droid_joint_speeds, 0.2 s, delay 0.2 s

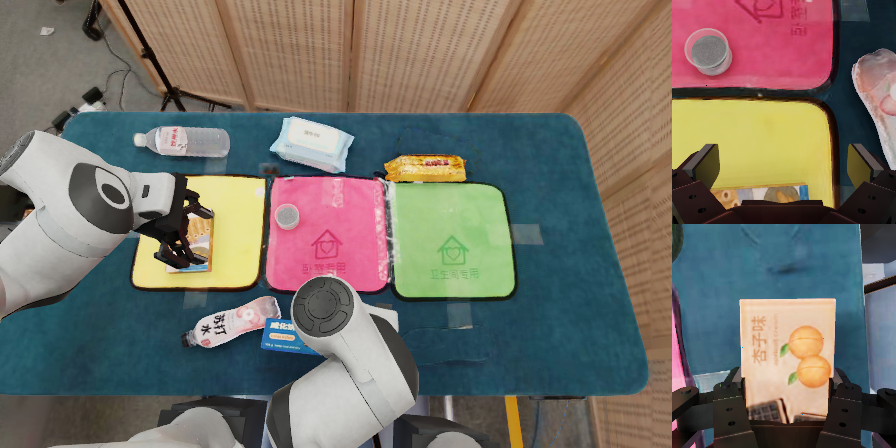R joints 16 -20 37 -167 16 143 84, 212 -21 108, -3 -11 -99, -100 2 3, 45. L joints 8 -11 6 -155 -33 133 79, 379 271 150, 2 -43 -90, -99 -10 2, 85. Camera 153 -4 850, 37 3 -93, 9 -100 0

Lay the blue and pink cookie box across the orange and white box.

[-0.35, 0.41, 0.05, 0.31, -0.38, 0.12, -0.05, 0.94, -0.22, -0.05, -0.17, -0.09, -0.31, 0.15, -0.13, 0.00]
